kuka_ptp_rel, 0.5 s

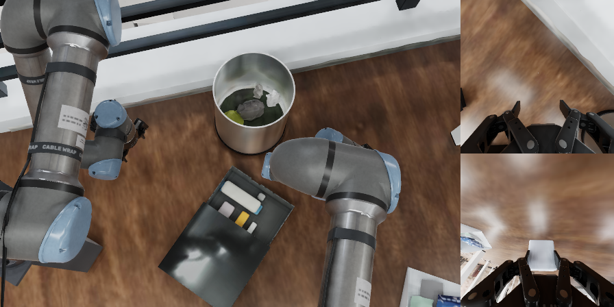R joints -74 -191 -67 -10 45 -111, 674 -421 77, 22 -66 -71, 84 50 -20, 56. L joints -65 -180 -121 31 90 -61, 350 290 127, 0 -1 -100, 100 -9 0, 88. Camera 121 -185 1597, 24 13 -96, 49 -87 0

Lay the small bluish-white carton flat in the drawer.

R: PTP_REL {A1 -0.53, A2 2.19, A3 -1.43, A4 -2.00, A5 1.44, A6 -7.45}
R: GRIP(16.3)
L: GRIP(87.5)
